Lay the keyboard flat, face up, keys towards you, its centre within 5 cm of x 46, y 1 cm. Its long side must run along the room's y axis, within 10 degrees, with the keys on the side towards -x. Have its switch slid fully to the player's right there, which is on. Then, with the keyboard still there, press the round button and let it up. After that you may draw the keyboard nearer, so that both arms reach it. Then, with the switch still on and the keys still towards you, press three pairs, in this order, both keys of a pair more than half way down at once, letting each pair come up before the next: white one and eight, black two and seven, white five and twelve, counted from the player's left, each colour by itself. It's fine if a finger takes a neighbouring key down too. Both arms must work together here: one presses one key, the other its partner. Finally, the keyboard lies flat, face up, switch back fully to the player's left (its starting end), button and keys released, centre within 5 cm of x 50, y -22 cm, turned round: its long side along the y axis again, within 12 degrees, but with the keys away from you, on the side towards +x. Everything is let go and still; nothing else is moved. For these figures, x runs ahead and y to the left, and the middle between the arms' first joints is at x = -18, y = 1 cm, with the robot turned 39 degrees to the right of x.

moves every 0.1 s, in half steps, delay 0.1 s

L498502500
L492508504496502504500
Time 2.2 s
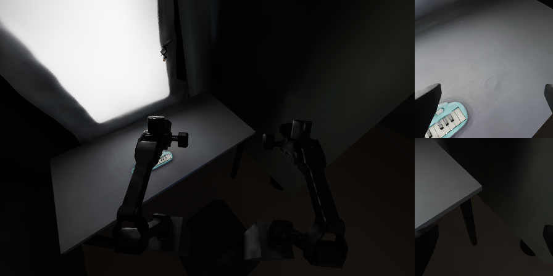C552 R580649364506564577600500492086 L456650370508562578599500490086

L486516507493504510500
L477522511491506515500
L469530514487508517500
L461536514485510519500
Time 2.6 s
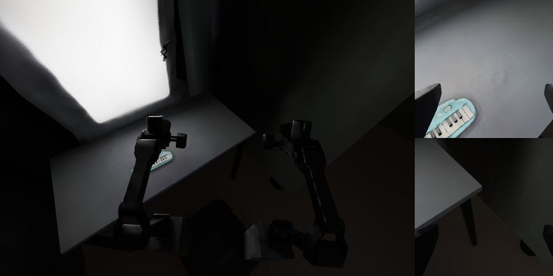C552 R580649364506564577600500492086 L453653371506567574599506487086

L453542513481512521500
L447546513479514523500
L443550511477518521500
L436554507477520521500
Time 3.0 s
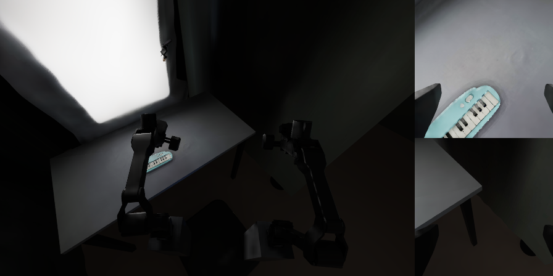C552 R580649364506564577600500492086 L441663374502578563595518474086

L432556504475522519500
L428560498475522515500
L428562494475526513500
L427562490474528509500
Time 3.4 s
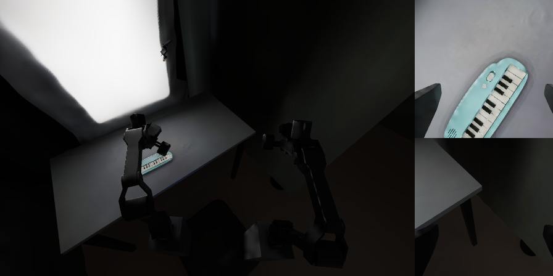C552 R580649364506564577600500492086 L429674374503587550588521458086

L427562484476528507500
L429560478478528503500
L430560474480526499500
L434556472484526497500
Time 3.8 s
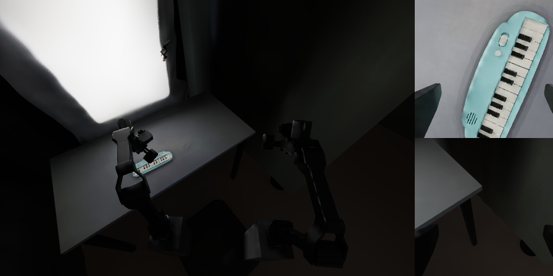C552 R580649364506564577600500492086 L415686370509593535578516439086

L440554467486526495500
L442552467488524493500
L448548467492524492500
L456542468493522490500
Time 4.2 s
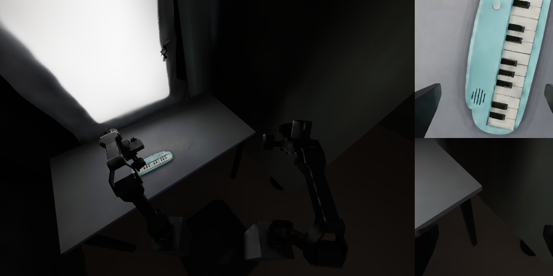C552 R580649364506564577600500492086 L403697363519595524566506425086

L462538468495520490500
L466532472498516492500
L473528475500514492500
L479520481500510494500
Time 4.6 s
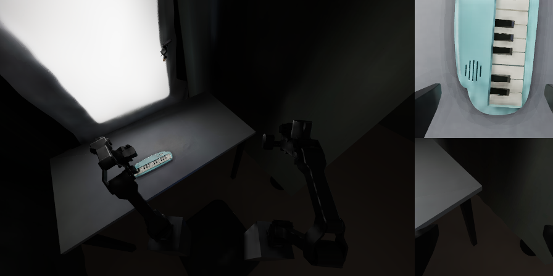C552 R580649364506564576600500492086 L395704357528594519557500418086

L485514485500508494500
L491508490502506496500
L494504496
hold
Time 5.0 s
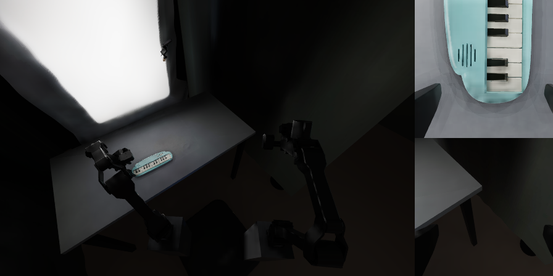C552 R580649364506564576600500492086 L393706355532593518553498415086

hold
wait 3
L502508502
L502516502
L502516500
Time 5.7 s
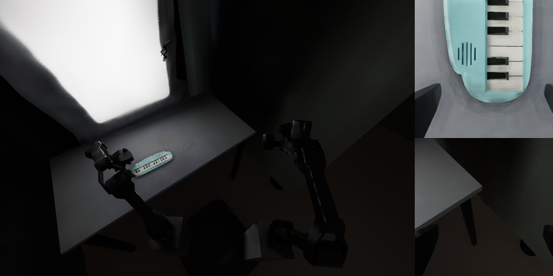C552 R580649364506564576600500492086 L393707355532593519552499415086

L502514500
L502514502
L502514502
L504514502
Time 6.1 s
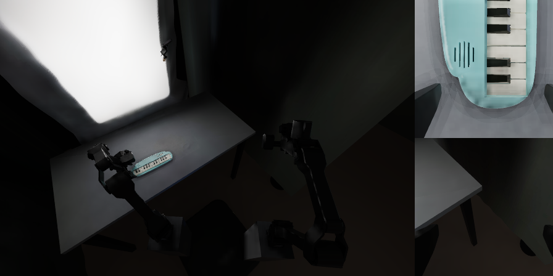C552 R580649364506564576600500492086 L394710355532593519552499415086

L502514500
L502512500
L502512500
L502510504
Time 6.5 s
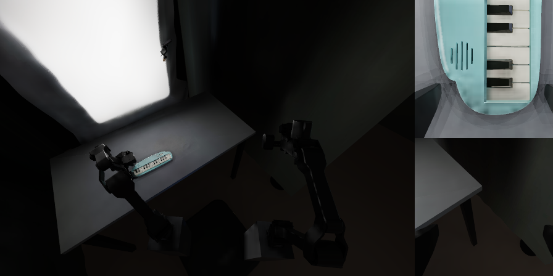C552 R580649364506564576600500492086 L394713355532593519552499415086

L502508504
L504508504
L504508504
L506508502
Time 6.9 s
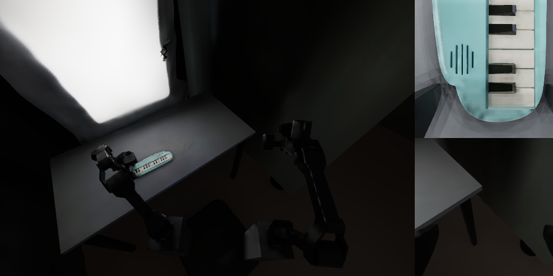C552 R580649364506564576600500492086 L395715356532593518552499415086

L506504504
L506504506
L506502508
L506502506
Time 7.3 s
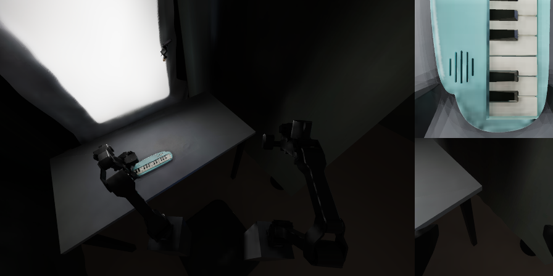C552 R580649364506564576600500492086 L396715357532593518552499415086

L506504504
L504502504
L502500500500498500460
L502500500498500500460
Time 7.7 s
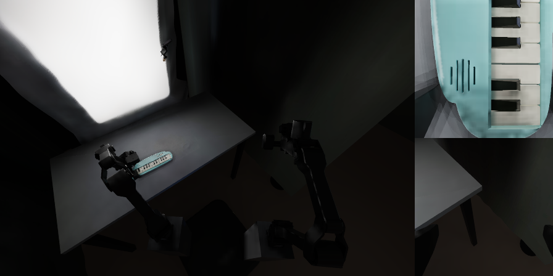C552 R580649364506564576600500492086 L397716358532593518553499415078

L500502498498500500460
L500500498500500500460
L498500500500500500460
hold
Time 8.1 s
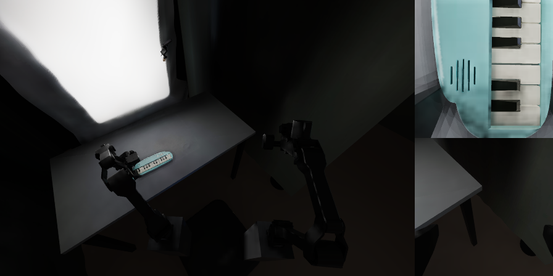C552 R580649364506564576600500492086 L397716358532593518553498415078

hold
hold
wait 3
L500500504
L502498508
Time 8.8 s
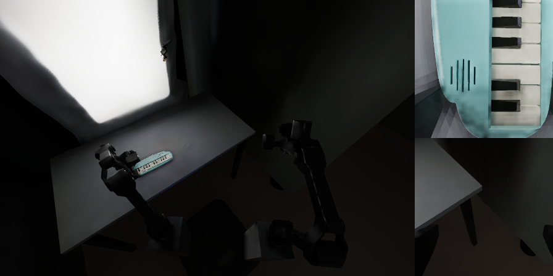C552 R580649364506564576600500492086 L397716358532593518553498415078

L503496514502498500490
L503496516
L503496524
L504494528500498500490
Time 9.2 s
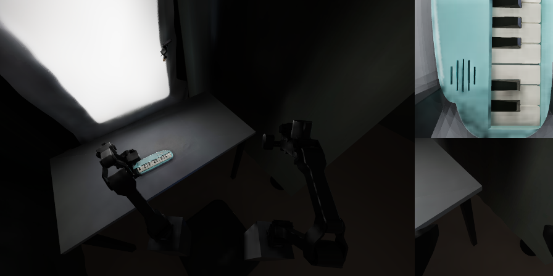C552 R580649364506564576600500492086 L397716360532593518553498415078

L506494530
L506496530
L506498530502498500490
L506498530
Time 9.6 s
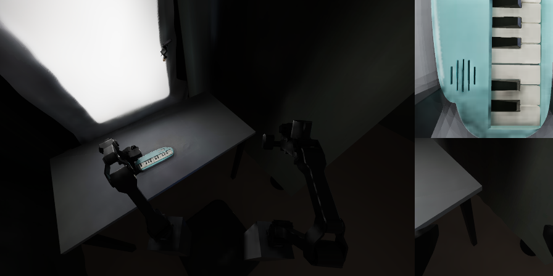C552 R580649364506564576600500492086 L398715366532593518554498416077

L506498530500496500490
L506498532
L506498530
L504496530
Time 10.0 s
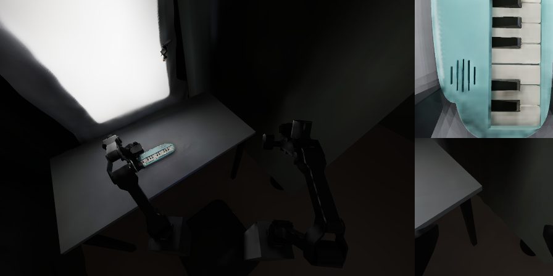C552 R580649364506564576600500492086 L399715372531593519556498417077

L506496530502498500490
L506498530
L506498530500496500490
L506496530
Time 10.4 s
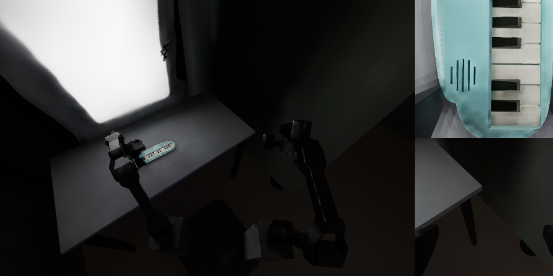C552 R580649364506564576600500492086 L400715377531593519556498417077

L506496530
L506496530
L506498530502498500490
L504498530
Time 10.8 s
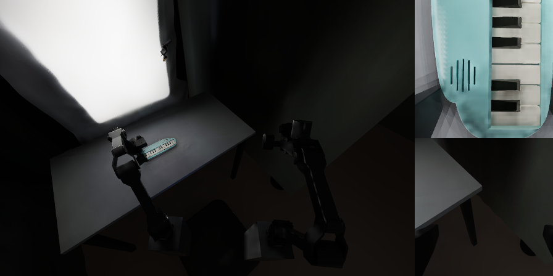C552 R580649364506564576600500492086 L401715384531593519557498418077

L503500524
L503500522500498500490
L503500516
L503498512
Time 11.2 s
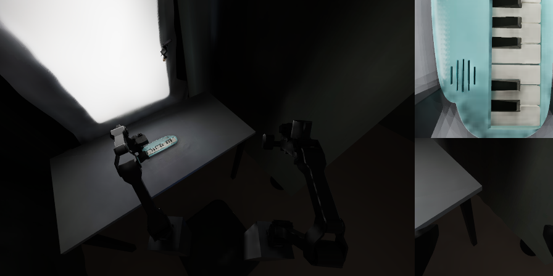C552 R580649364506564576600500492086 L402716388530593520558498419077

L502498506
L500500504
L500498502500500500514
L500498502500500500510
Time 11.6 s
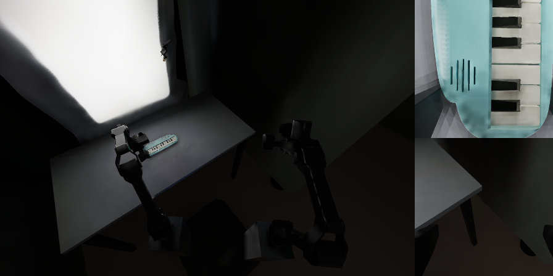C552 R580649364506564576600500492086 L402716389530593520558498419077

L500498500500500500510
L500498500
L500500500
hold
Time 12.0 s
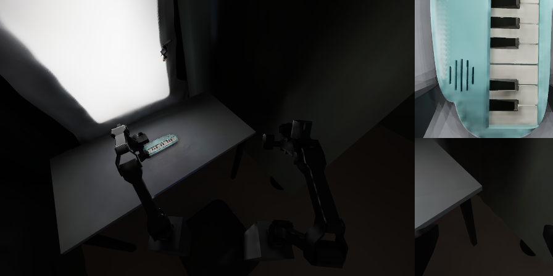C552 R580649364506564576600500492086 L402716389530593520558498419087

hold
L498490498
L494478494
L494472492
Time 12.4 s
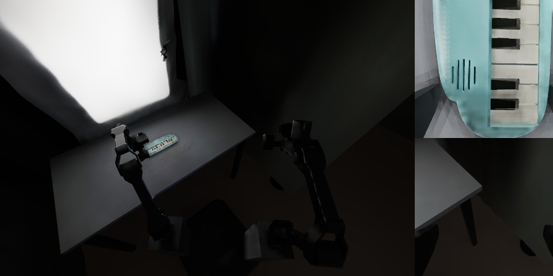C552 R580649364506564576600500492086 L402714389530593520558498419087

L492470492
L492472494502500500460
L490472493500500500460
L494482496500500500460
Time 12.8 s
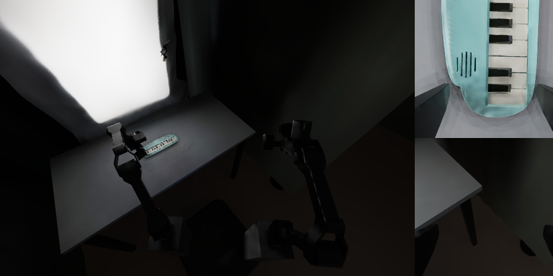C552 R580649364506564576600500492086 L400709388530593520559499419061

L496482498500500500460
L494478492500500500472
L496482496500500500485
L498494498
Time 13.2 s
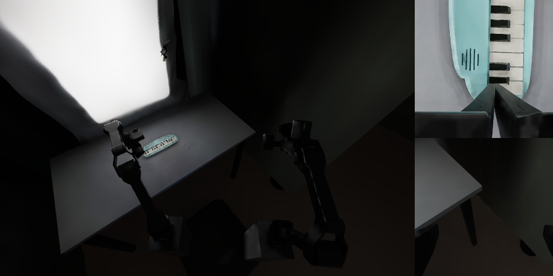C552 R580649364506564576600500492086 L399704386531593520559498419000

hold
hold
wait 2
L502502502500498500500
L507502512502494500500
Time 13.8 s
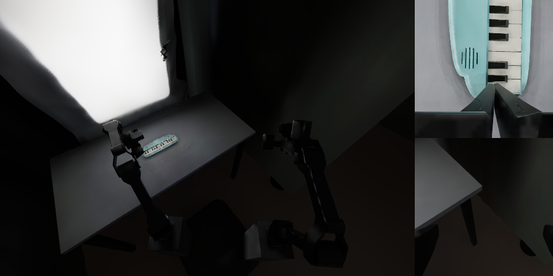C552 R580649364506564576600500492086 L399704387531593520559498419000

L515504523504486502500
L524506535506480502500
L530506544508474500500
L537504548510470497500
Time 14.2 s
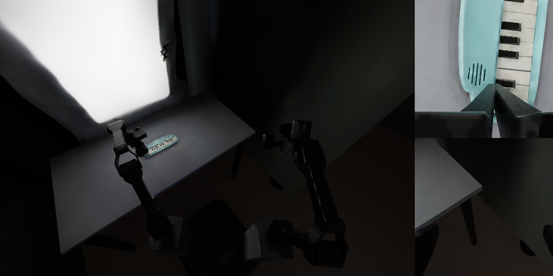C552 R580649364506564576600500492086 L402706392527593526567501426000

L543504550512468495500
L549504549514466491500
L553502549513466489500
L553496545513468489500
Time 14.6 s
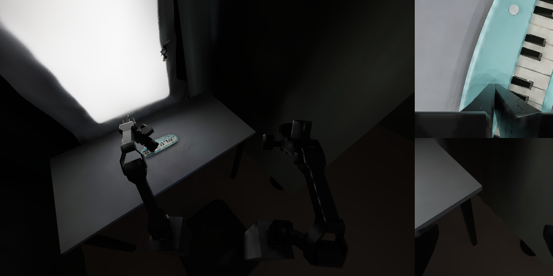C552 R580649364506564576600500492086 L411707401523590538582503443000

L552496537513472487500
L548494531513476487500
L539494526511478487500
L533496518507484490500
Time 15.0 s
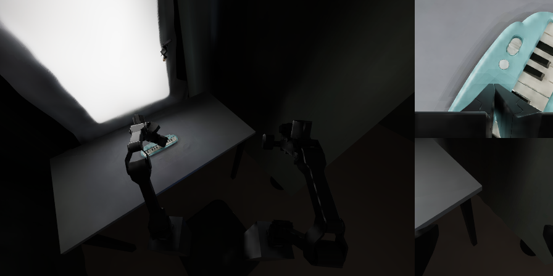C552 R580649364506564576600500492086 L421706409521585549591501460000

L521496509506490494500
L506498504
hold
hold
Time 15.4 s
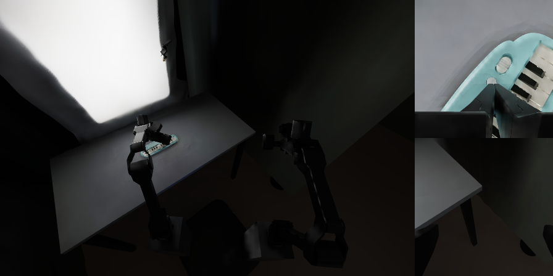C552 R580649364506564576600500492086 L425706411521582553594499465000

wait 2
L506502506
L513502513
L515502519
L517500519
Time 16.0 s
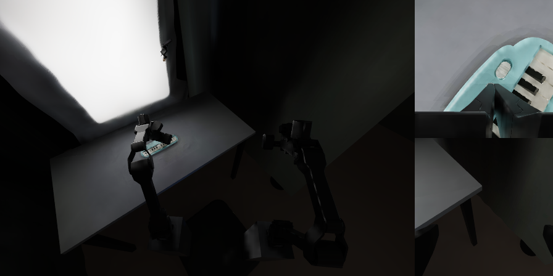C552 R580649364506564576600500492086 L426706412520582553594499465000

L515500519
L515502517
L513504517
L513508515
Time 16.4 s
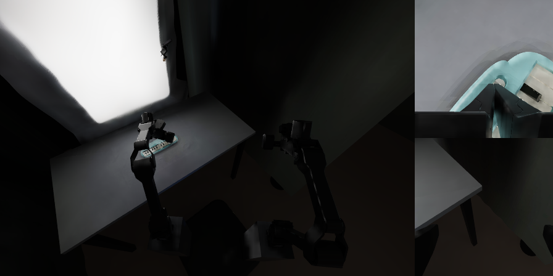C552 R580649364506564576600500492086 L429707416520582553594499465000

L507510510
L502508504
L500508500
L500508500
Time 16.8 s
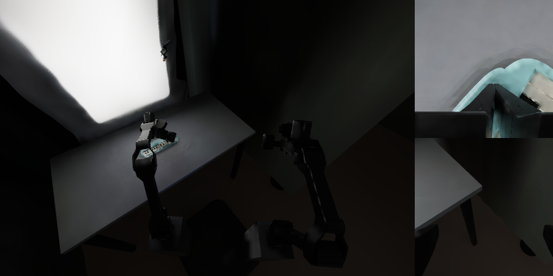C552 R580649364506564576600500492086 L431708417520582553594499465000

L500508500
L500508502
L502506502500502498500
L506504504
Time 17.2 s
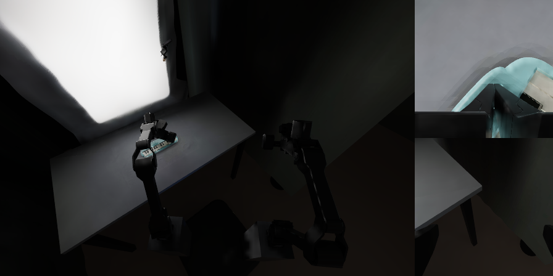C552 R580649364506564576600500492086 L431709418520582554594499465000

L508504504
L508504506
L508502504
L506504504
